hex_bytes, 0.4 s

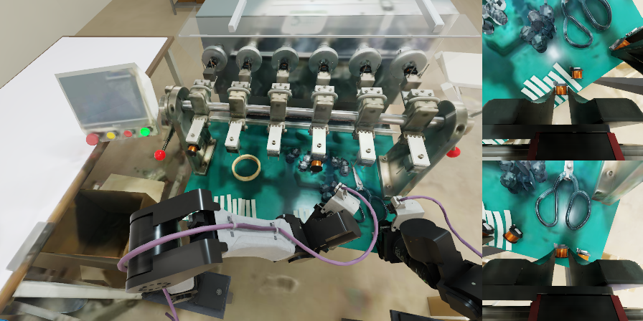R 322 657 160, -5 70 71, 100 -1 7, 27. L 170 647 187, 51 70 50, 70 0 -71, 26. Camera 680, -8 83 56, 100 10 0

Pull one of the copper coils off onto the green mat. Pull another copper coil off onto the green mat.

7E48008167F37FB8058E37E27FA81B81180A7F2759
